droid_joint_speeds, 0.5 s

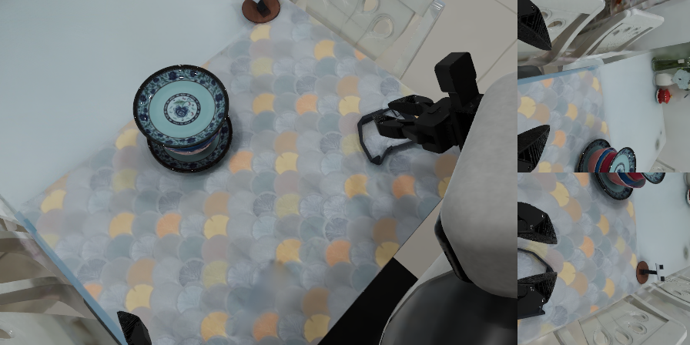R joints 40 0 -14 -160 -17 68 -4, 310 -283 145, 73 -6 -69, -11 -99 -2, 37. L joints 19 10 28 -155 -14 74 -55, 379 332 232, 79 -22 -57, -27 -96 -1, 92. Camera 160 209 970, 26 -27 -93, -72 -70 0

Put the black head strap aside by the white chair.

[0.10, 0.00, 0.29, 0.21, -0.29, -0.27, -0.72, 0.61, 0.00, 0.00, 0.00, 0.00, 0.00, 0.00, 0.00, 0.00]
